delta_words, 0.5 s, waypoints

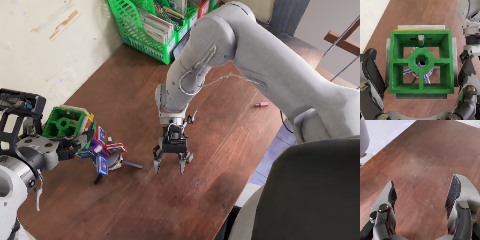R -33 763 118, -4 31 -95, -100 -3 3, 71. L -245 489 172, 14 64 75, 98 0 -18, 101. Camera 903, 0 93 36, 100 0 0

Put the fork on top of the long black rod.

R right 0 tipaway 0 open 1 L right 4 down 4 away 4 tipaway 0 close 39
